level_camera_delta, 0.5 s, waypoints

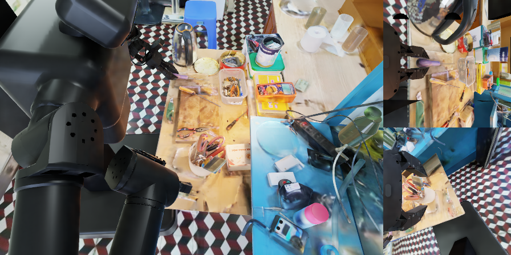R -46 717 232, 37 91 20, -82 21 54, 96. L -88 875 872, 71 70 -6, -9 0 -100, 29. Camera 929, 0 85 52, 100 0 0

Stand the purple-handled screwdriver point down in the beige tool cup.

R500500500500500500501 L508457464522543483476
